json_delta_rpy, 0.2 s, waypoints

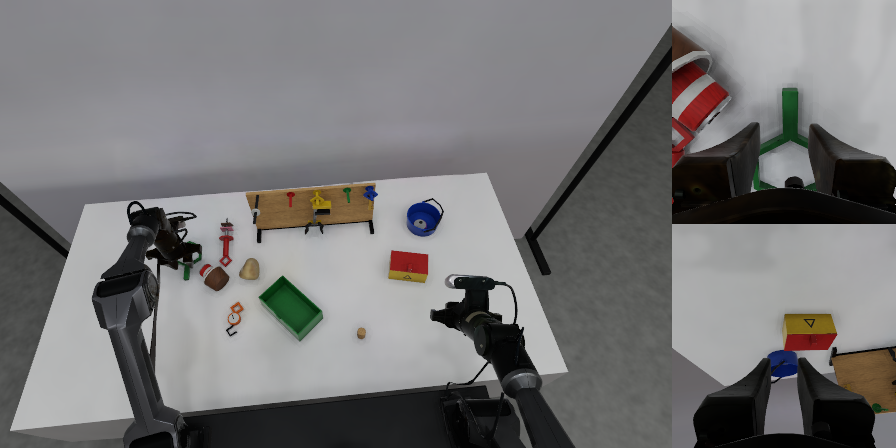R 222 -305 204, 57 0 -82, 12 99 9, 21. L 478 386 55, 0 -1 -100, -5 100 -1, 37. Camera -89 -33 1042, 56 -3 -83, -8 -100 -2

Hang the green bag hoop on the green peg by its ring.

{"right": {"grip": 0.22}, "left": {"position": {"x": -0.6, "y": 1.6, "z": -1.2}, "rotation": {"roll": 0.1, "pitch": 0.5, "yaw": -0.1}, "grip": 0.36}}
